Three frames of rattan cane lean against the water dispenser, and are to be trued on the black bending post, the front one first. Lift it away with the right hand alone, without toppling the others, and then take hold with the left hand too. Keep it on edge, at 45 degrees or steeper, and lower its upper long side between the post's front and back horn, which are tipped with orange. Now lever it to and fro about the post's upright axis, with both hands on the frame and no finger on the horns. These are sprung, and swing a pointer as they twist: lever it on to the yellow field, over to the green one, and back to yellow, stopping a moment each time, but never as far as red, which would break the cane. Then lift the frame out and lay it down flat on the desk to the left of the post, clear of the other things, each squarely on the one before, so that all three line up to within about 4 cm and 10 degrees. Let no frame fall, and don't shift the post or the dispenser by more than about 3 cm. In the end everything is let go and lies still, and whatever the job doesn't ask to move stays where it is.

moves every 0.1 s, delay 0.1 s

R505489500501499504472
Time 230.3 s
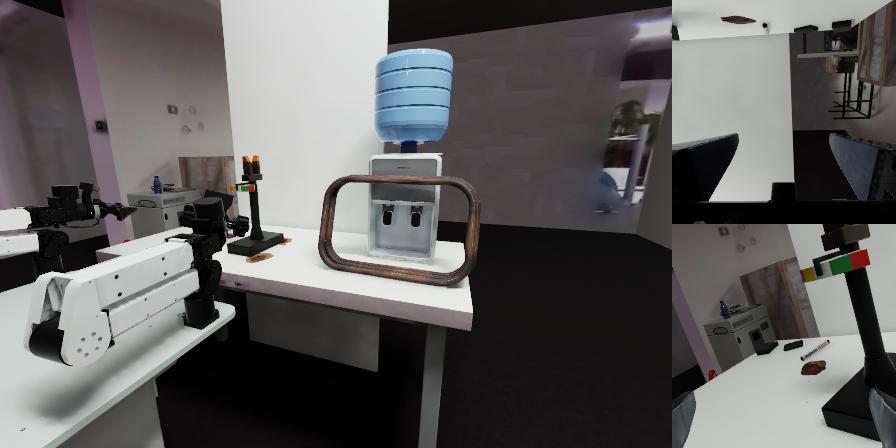C513 R414540460467489594589529534088 L308545516541506591409496541088

R511479501502498507472
R519472503502500510485
R524472505501502510500
R522478505499502509500
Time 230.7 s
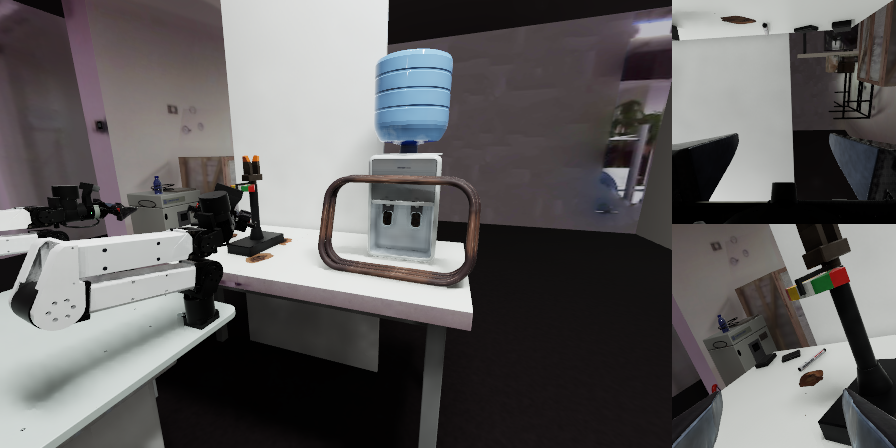C513 R421534462472488595587539531061 L308545516541506591409496541088

R529475506499504511500
R539470508499506513500
R540471508499506513500
R534477507500504511500
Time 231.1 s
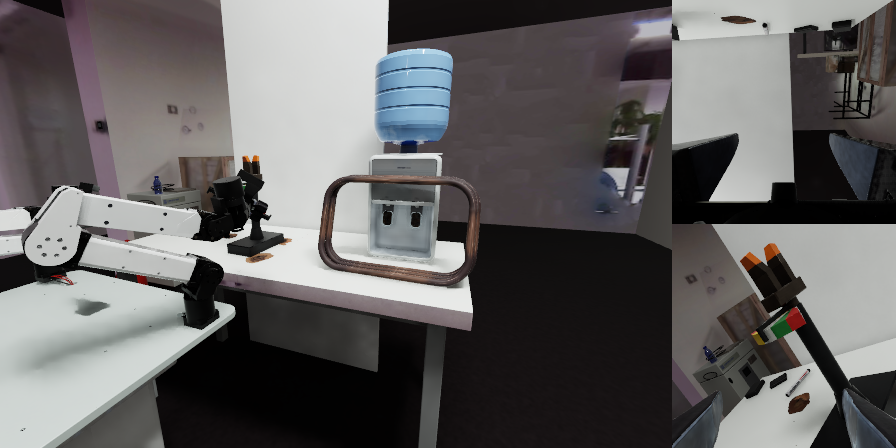C513 R435526465482488598582553521061 L308545516541506591409496541088

R531482507499503510500
R518487504500502506500
R519488504500502506500
R528489506500503508500
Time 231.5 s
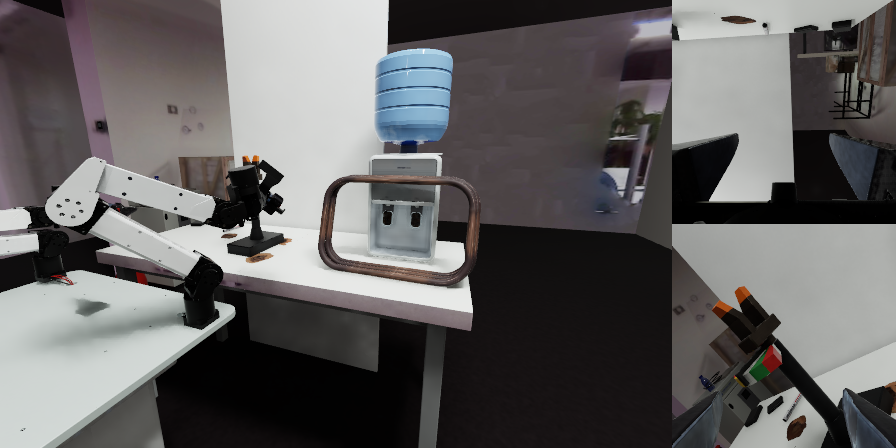C513 R447520468489488599575564516061 L308545516541506591409496541088

R535487508499504509500
R534486508500504509500
R533485507500503509500
R533485507500503509500
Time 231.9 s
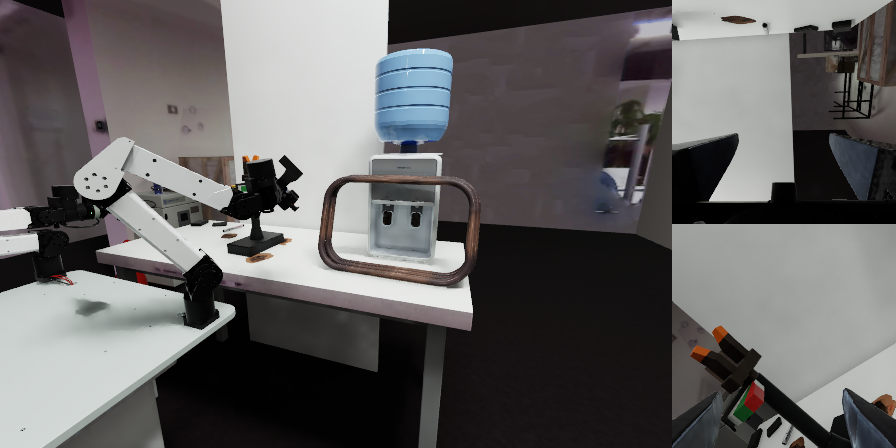C513 R461517472498489599566575509061 L308545516541506591409496541088

R533486506500503509500
R535489505500504509500
R535491504500504508500
R535493503501503508500
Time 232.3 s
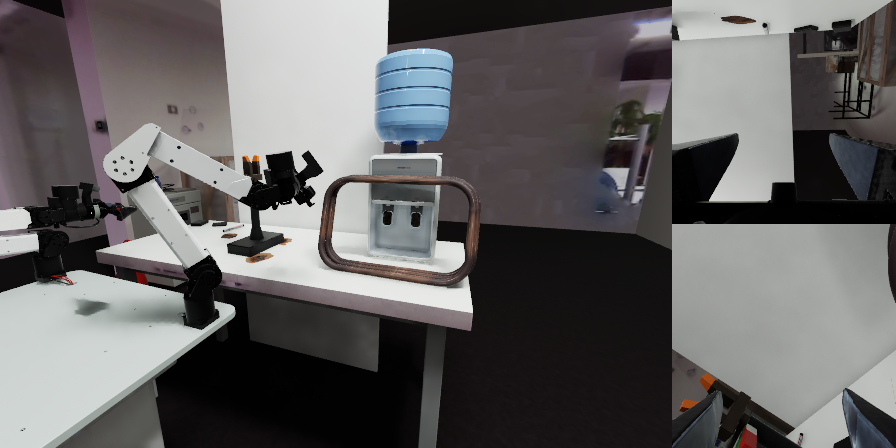C513 R473513474504490599558581506061 L308545516541506591409496541088

R536495502501504509500
R536495501501503509500
R537494501501503508500
R537495501500503508500
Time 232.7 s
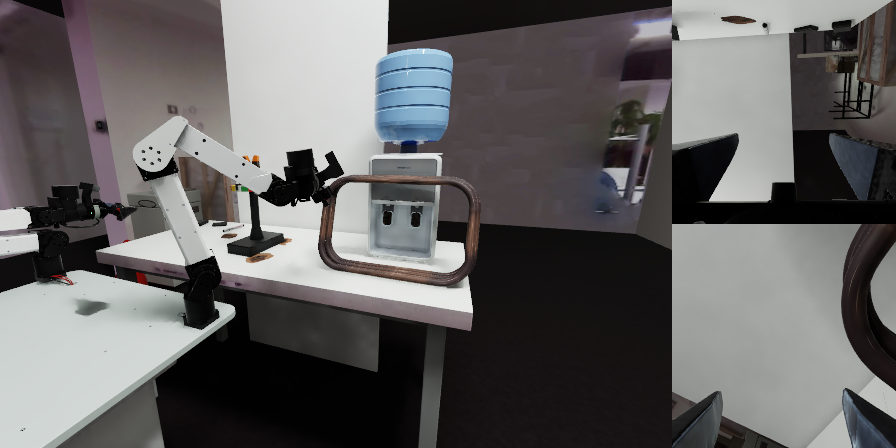C513 R488513476511491599547588502061 L308545516541506591409496541088

R535495501500503508500
R535496500501503509500
R536497500501504509500
R536497500501504508500
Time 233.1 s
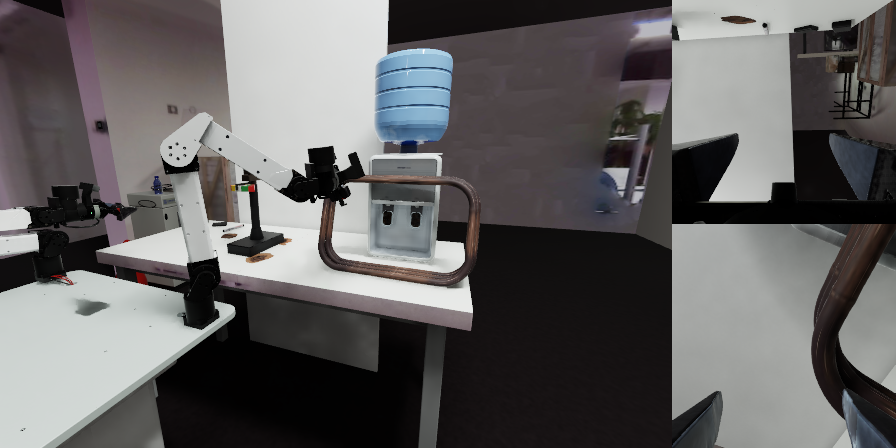C513 R503512476517493598537593500061 L308545516541506591409496541088

R536498499501504508500
R537501497501504508500
R537502496501504508500
R537504496501504509500
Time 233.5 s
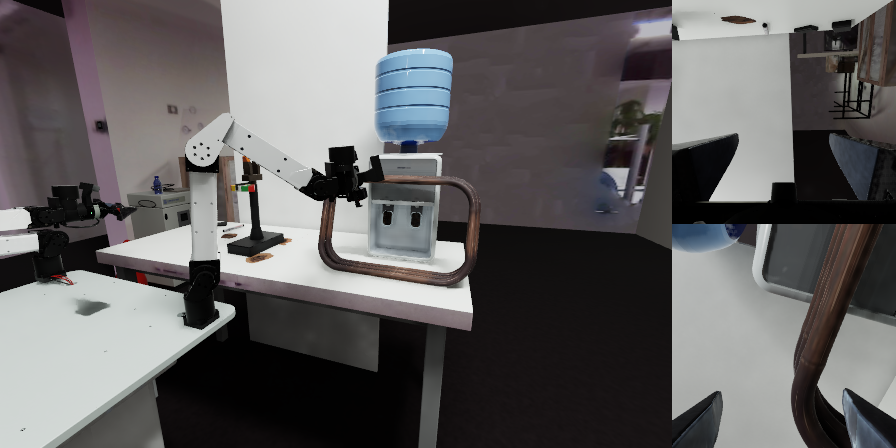C513 R517513476523494597527596499061 L308545516541506591409496541088

R537504495501504509500
R536505495501504509500
R536505495501504508500
R536505495501504508500
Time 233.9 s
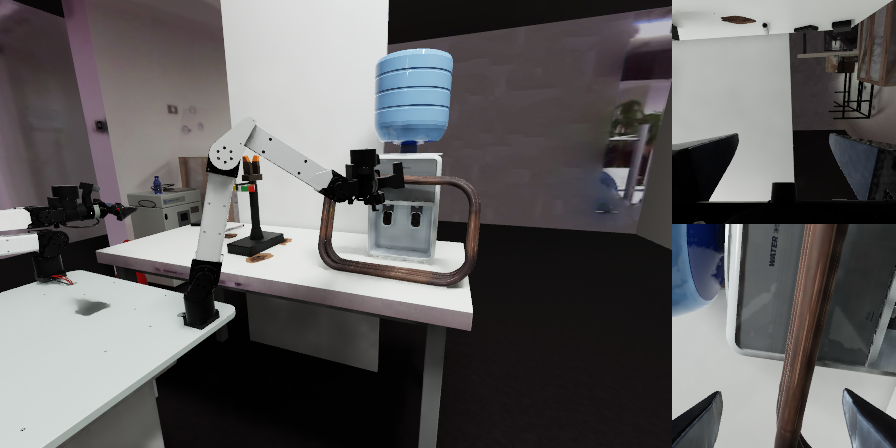C513 R532515475529497596515599499061 L308545516541506591409496541088

R533504495501503508500
R522502497501502505500
R517500498501502503500
R517498498
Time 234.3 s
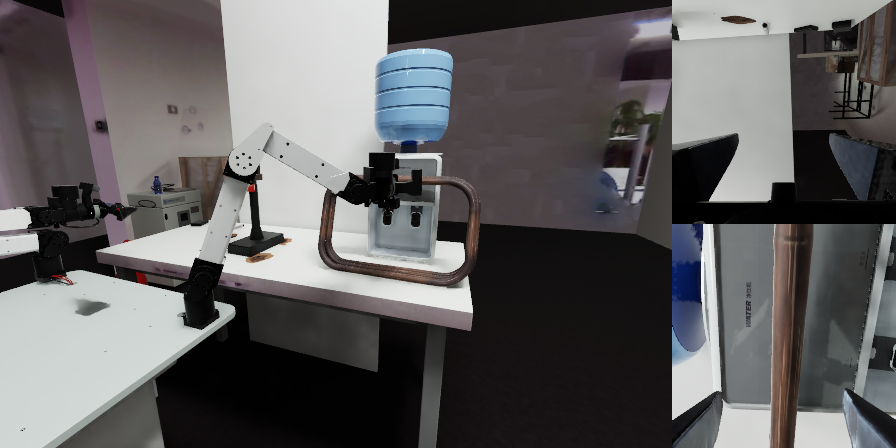C513 R543518473533499594506600499061 L308545516541506591409496541088

R517498497501501501500
R514498497501501502500
R510497498
R508497499
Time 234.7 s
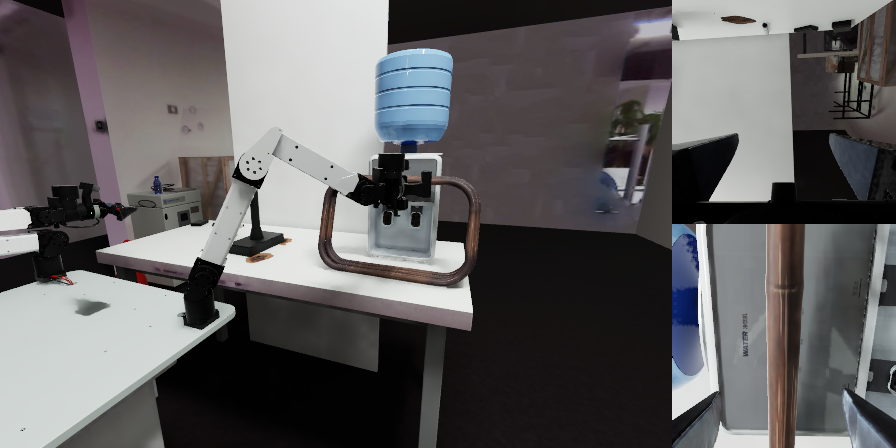C513 R550519473535499594503600500061 L308545516541506591409496541088

R507497499500501500500
R507498499
R507497499500501500500
R506498499
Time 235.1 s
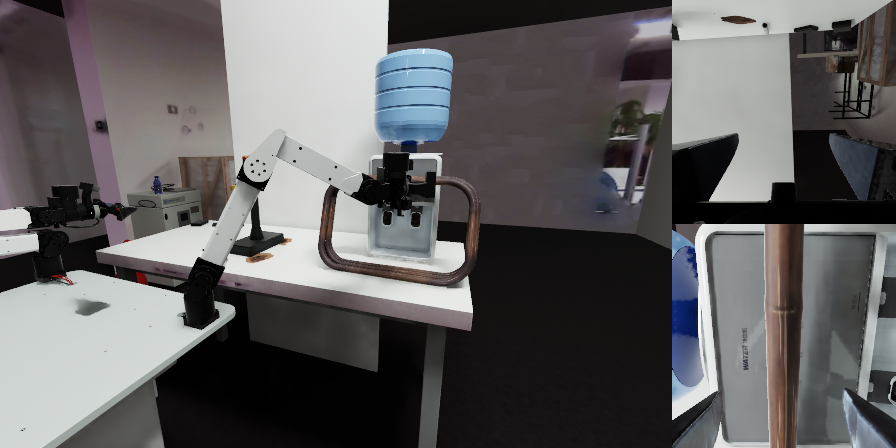C513 R552519472536499593502600500061 L308545516541506591409496541088

R504497499
R502497499
R501496499
R500496500
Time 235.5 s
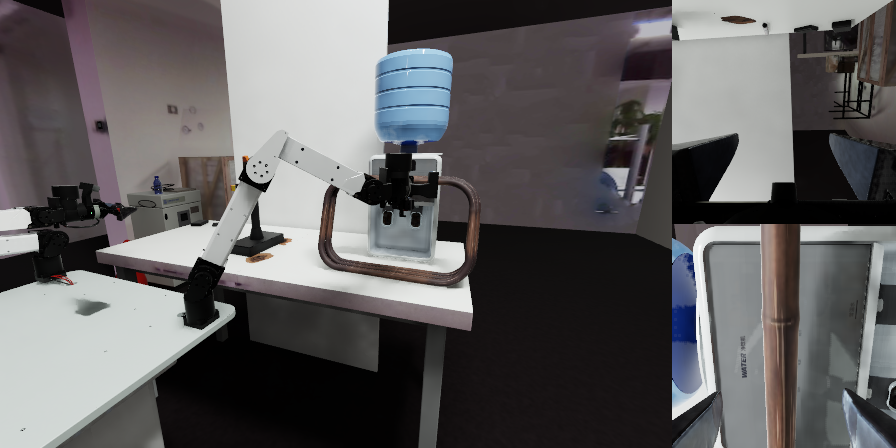C513 R554519472536500593502600500061 L308545516541506591409496541088

R500496500
R500497500
R500497500
hold
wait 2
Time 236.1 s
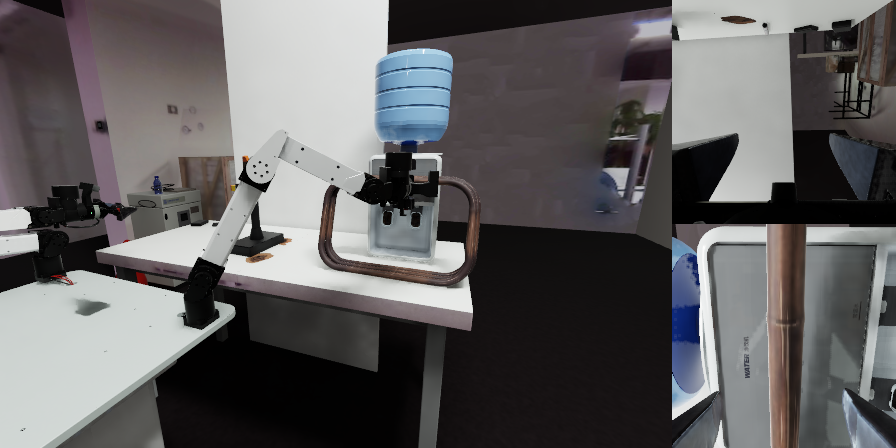C513 R554518472536499593502600500061 L308545516541506591409496541088

hold
R505500508500501501489
R510501517500502503489
R512501528500501503494
R512501533500499502500
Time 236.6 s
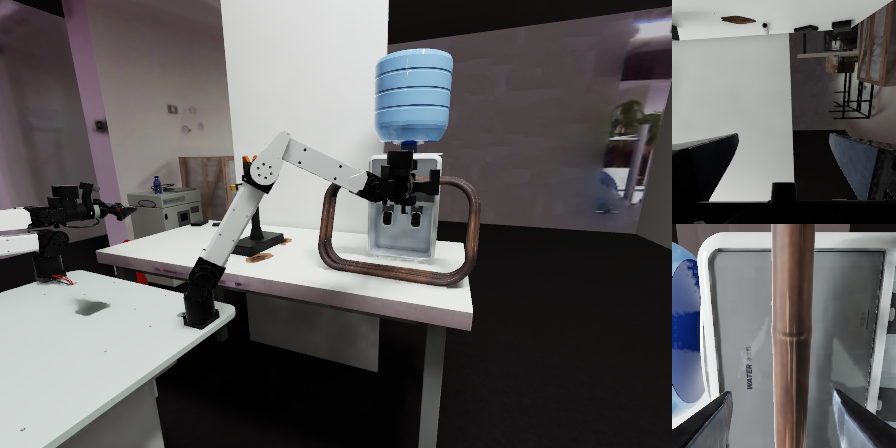C513 R556517476538499593502600500051 L308545516541506591409496541088

R509500526
R506501517500500500500
R503501508500500500490
R502501502500501500490
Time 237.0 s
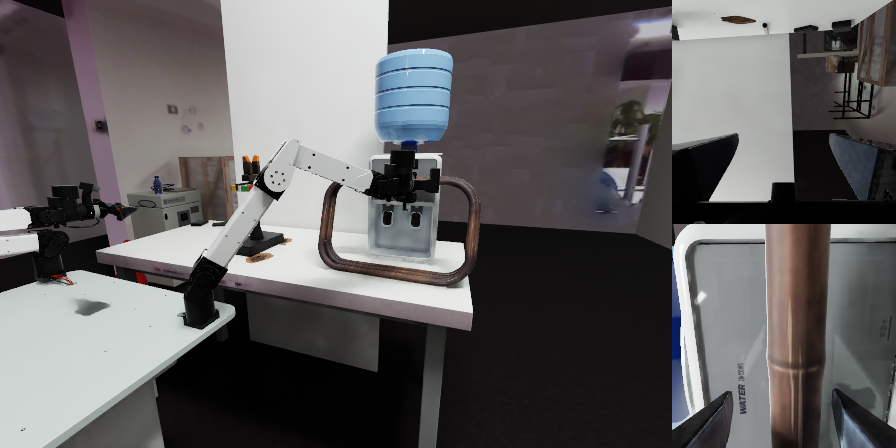C513 R559517486536499593501600500048 L308545516541506591409496541088

R501501500500500500495
hold
hold
hold
R500500500500500500460
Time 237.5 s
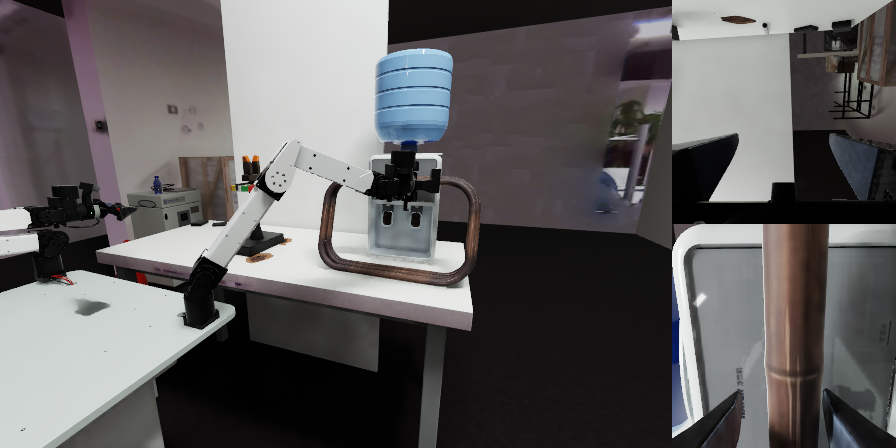C513 R559517486537499593501600500041 L308545516541506591409496541088

R500500500500500500460
R500499500500500499475
R499496501501500499481
R499496501501500499481
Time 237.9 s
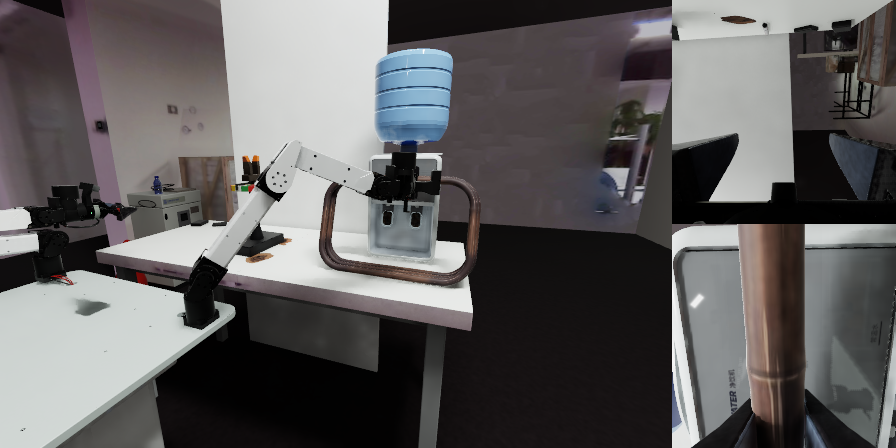C513 R560519486537500593500600500020 L308545516541506591409496541088

R499496500501500499481
R494491494
R490486488500499500490
R485480480 L502494500503500505472
R482476474 L504488501506501509472
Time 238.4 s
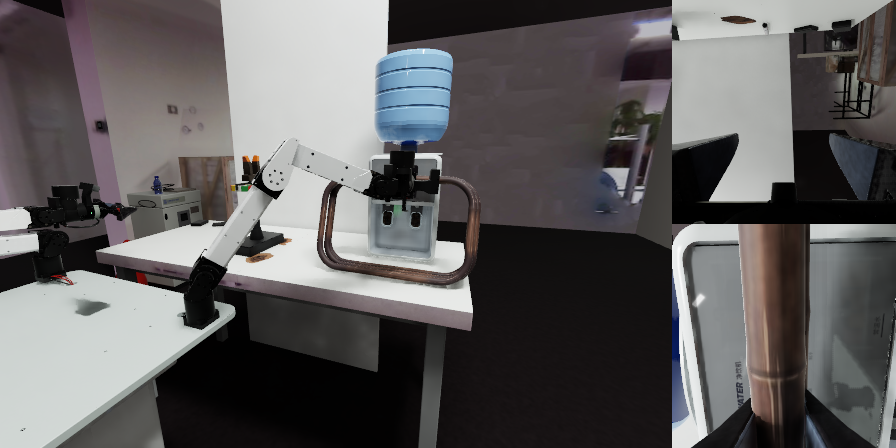C513 R558517484536500593500600500020 L308545516541506591409495541082

R478475472499500500490 L507480501509502512484
R475477475498501501490 L510476500510503513500
R478483483 L508480500508503510500
R472489492498499503490 L508481500508502510500
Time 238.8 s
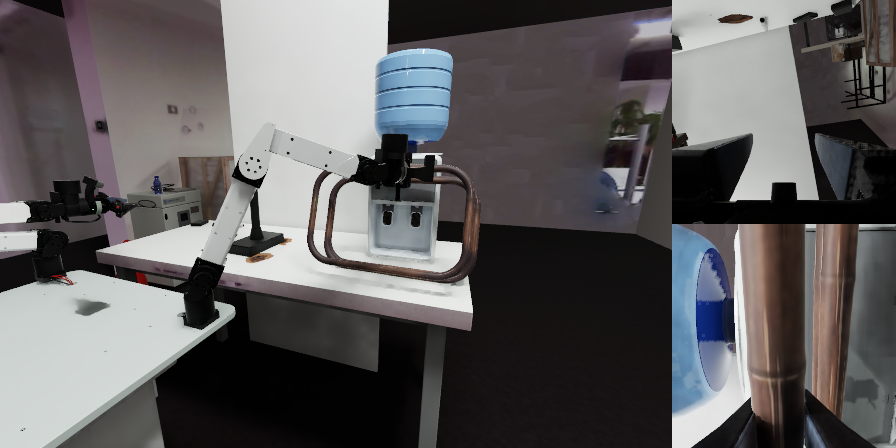C513 R550508473538501593500600499020 L312539516543505590412479543060

R466495496497499504490 L511479499508503511500
R465495498497499505490 L510478499508503511500
R465495503497500504490 L510479500508503511500
R464498505496500504490 L511480500508504511500
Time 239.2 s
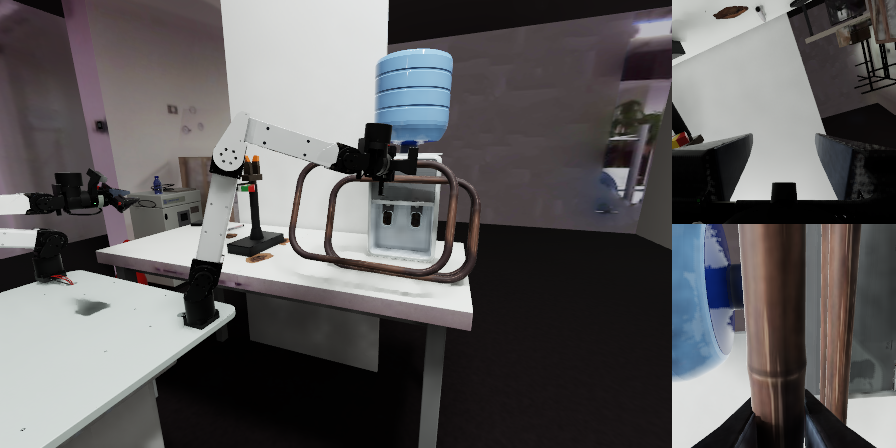C513 R538505472536506593496600496020 L316533516547504588418464545060

R463501507496500505490 L511479500509504511500
R462501507496500505490 L511477499510504511500
R463501506496501505490 L512477499510504511500
R464500506496500505490 L511477499509503511500
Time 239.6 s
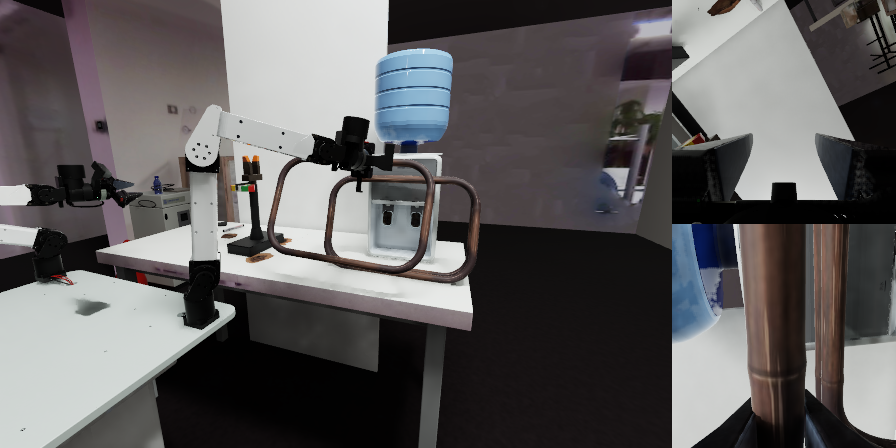C513 R524504474536512593492599491020 L320527516551503586428448545060

R464500506496500505490 L511478499509503511500
R463502507496501505490 L512479500509503511500
R464502507496501504490 L512481500508504511500
R465501508497501504490 L512481500509504511500
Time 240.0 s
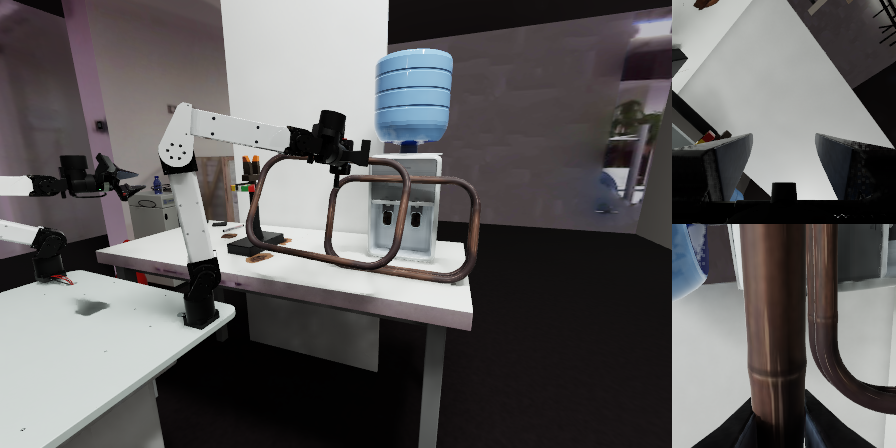C513 R507503477535518592488598486020 L325518516555502583440432542060

R466500508497501504490 L514481499509504511500
R467500508497501505490 L514482498509504511500
R467499509497502504490 L513480499509504511500
R466499510497502504490 L513481500509504511500
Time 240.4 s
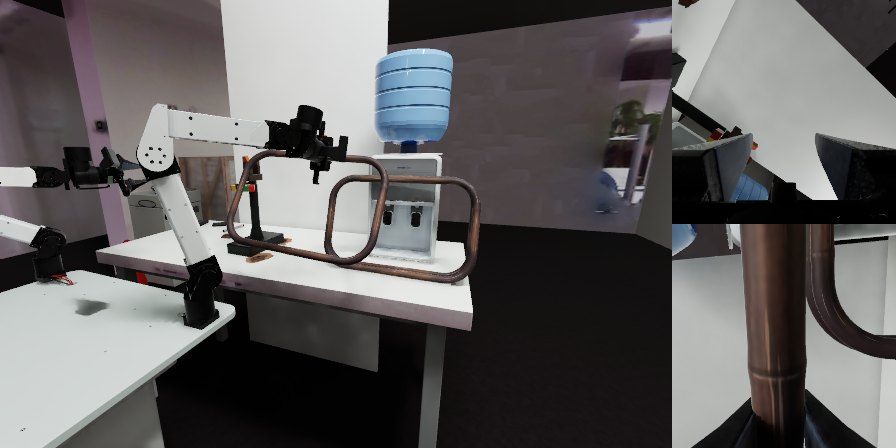C513 R493501481535521591486597482020 L330512516559502580452420537060

R468499510498502504490 L514482499509504511500
R469498511499502503490 L515483498509504511500
R469498512499503503490 L515482499509504511500
R469497513499503503490 L513483499509503511500
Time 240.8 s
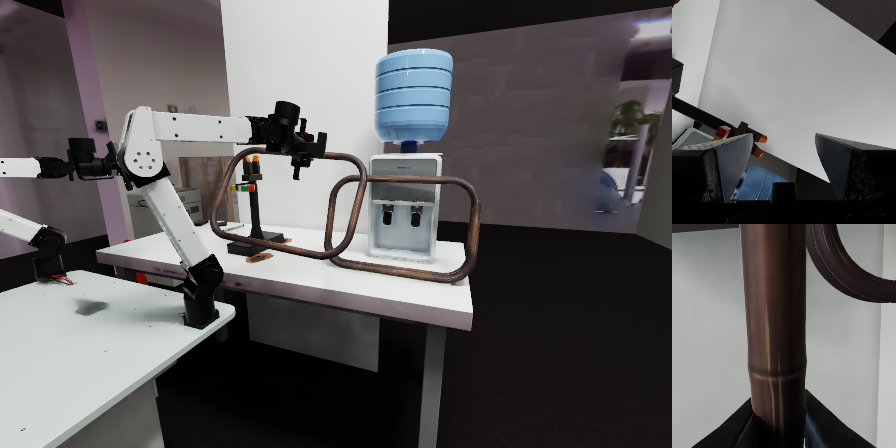C513 R481499485535523591485597481020 L335507516563502578464412531060

R470497514499503502490 L514483499509503510500
R471496515499503502490 L514483499509503510500
R471493516 L514483499509503510500
R471492517 L514483498510504510500
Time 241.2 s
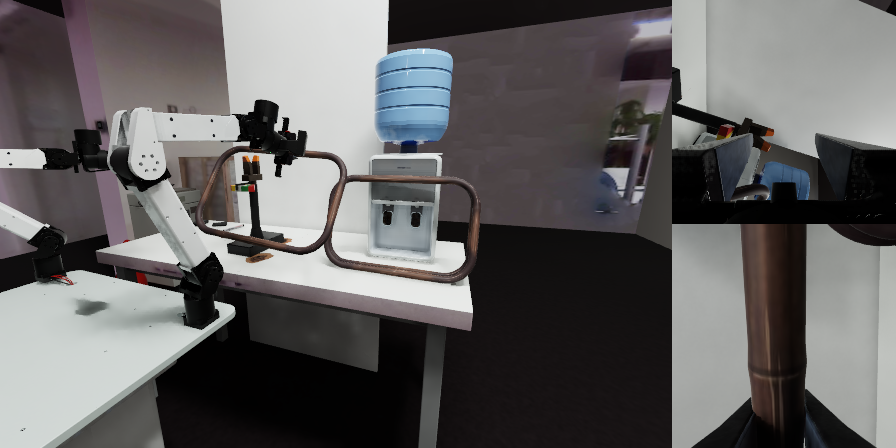C513 R468498491536525590484597480020 L341501516566503575478405523060

R472493518 L514482498510504510500
R473495520500503502490 L515483498510504510500
R484497512500503501490 L510489498506502507500
R485497513 L512488498506502506500
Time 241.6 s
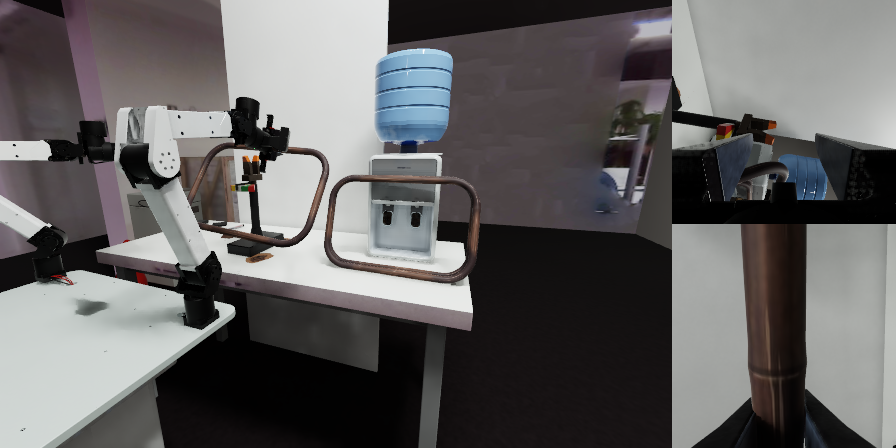C513 R456495498536525590483597480020 L347495516569503572491401513060

R480497518 L516483499508502506500
R473496523501502502490 L519480500509503506500
R483496515 L511486500506502504500
R485496514 L517488502505501503500
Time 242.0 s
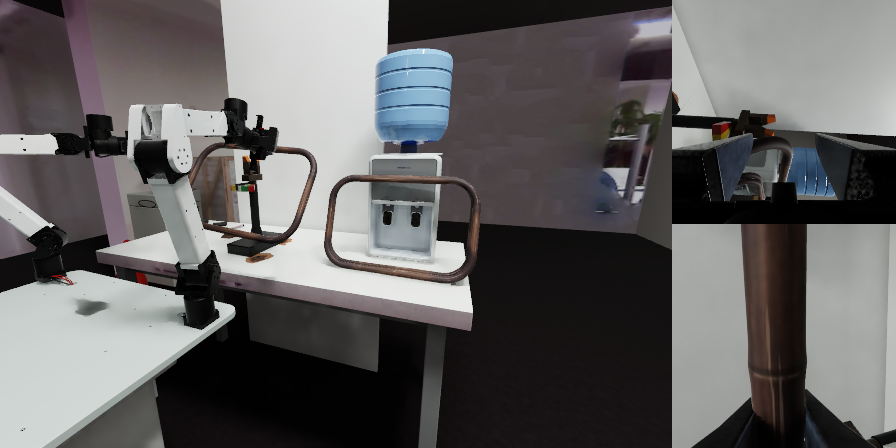C513 R446495505536526590483596479020 L353491516571503570500400505060

R481496519501503500490 L528489503505502503500
R473497525 L535488505506502504500
R484498516 L521489503504501502500
R488496513 L517491503
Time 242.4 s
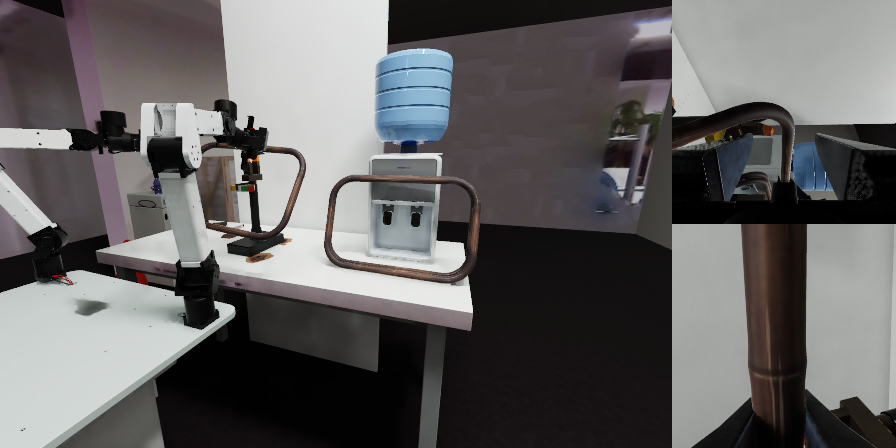C513 R437495512537526589483596479020 L363489517573505568506400500060

R485494516501502501490 L521493505
R477495520 L527496506502501499500
R477498520500499501490 L526495506
R488498512 L516493503
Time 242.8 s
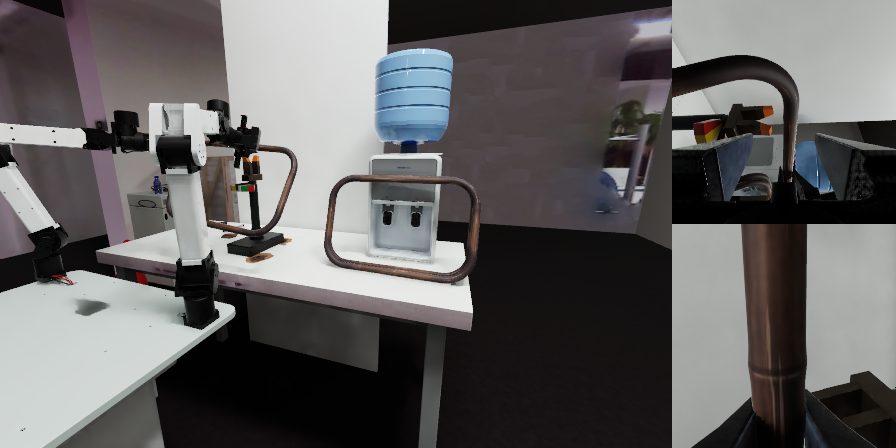C513 R428493520536525590483596480020 L374489520573505568508400499060

R498498504 L514494503501500499500
R503498499 L515495504
R503498499 L516497503
R502498500 L514497502
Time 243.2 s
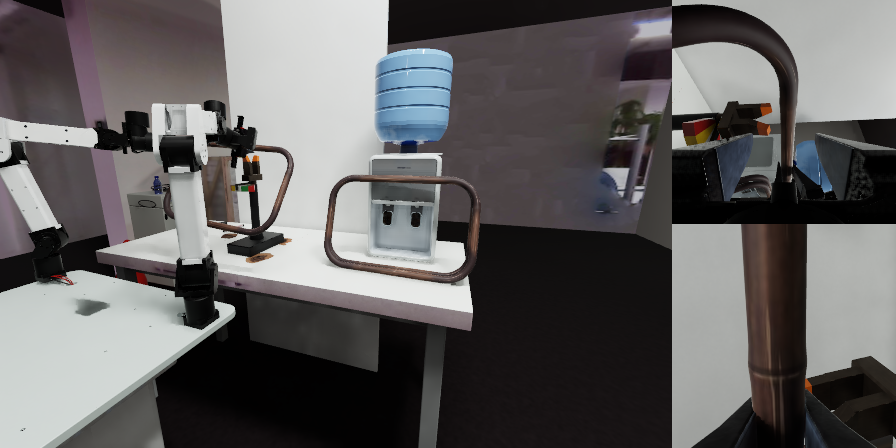C513 R427493521536526590483596479020 L379489521573505568508400499060

R502498499 L511494502
L508494502
L507494502
L507495501
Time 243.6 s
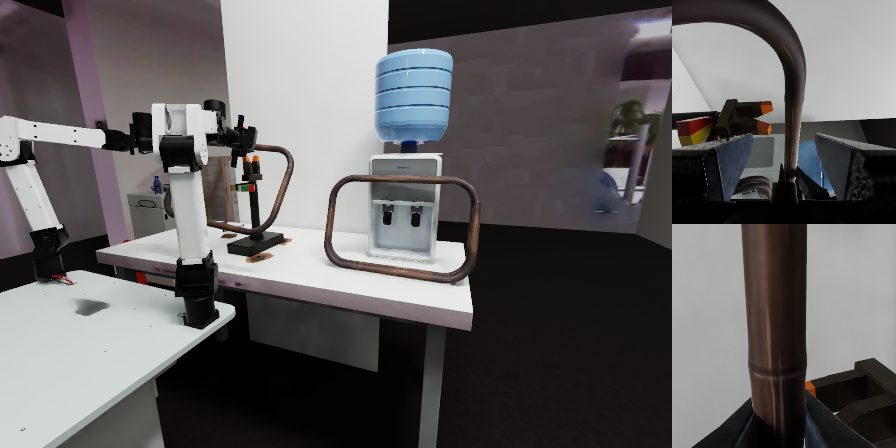C513 R427493520537525590483596480020 L383490523573505568508400499060

L507495501500501499500
L507495501
L504495500
L502497499
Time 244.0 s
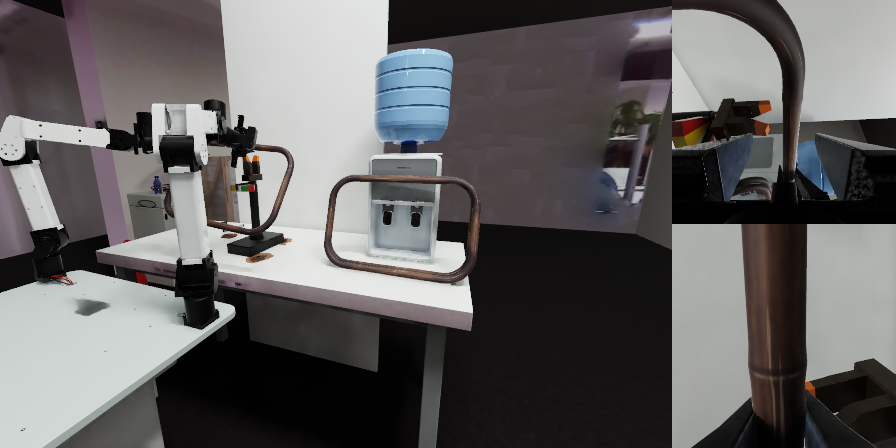C513 R427493520537525590483596480020 L386490523573505568508400499060

L501496498
L500495498
L500495498
L500496498
L501497499
L500497499
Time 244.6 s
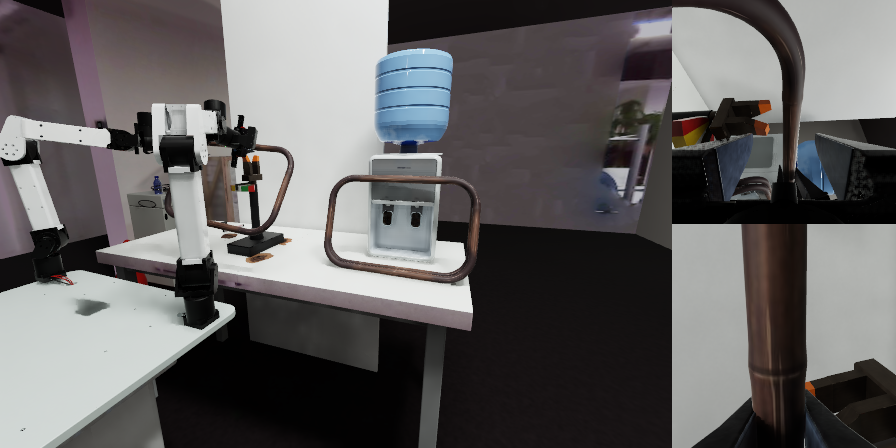C513 R427493520537525590483596480020 L386489523574505567508400499060

L500497499
hold
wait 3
L512498509499499501495
L523497517499498501495
